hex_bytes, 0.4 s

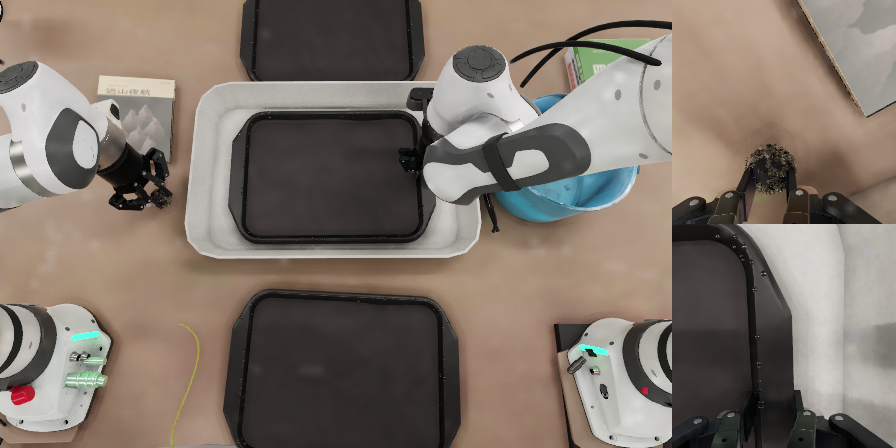R 189 834 360, 1 100 -1, 100 -1 0, 35. L -362 820 300, 19 97 -12, 51 1 86, 29. Camera 860, 0 96 28, 100 0 0

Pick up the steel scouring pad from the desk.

800800800800800800FFF60E99A6447CB7DA766FEC
